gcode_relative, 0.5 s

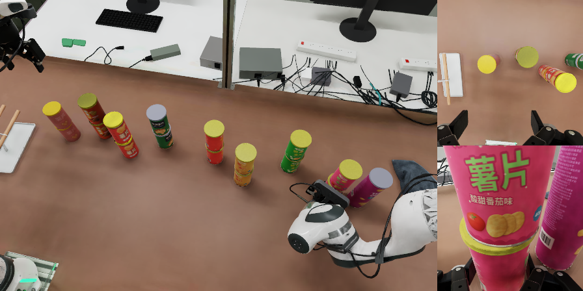R 525 -493 39, 77 -43 -46, -48 -87 1, 67. L 541 525 444, -7 0 -100, 9 -100 0, 88. Camera 34 -155 1083, 49 10 -86, 20 -98 0

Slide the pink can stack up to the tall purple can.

T1 G91 G1 X-1.1 Y-9.7 Z-1.2 A-0.3 B0.0 C-4.5 S26.8
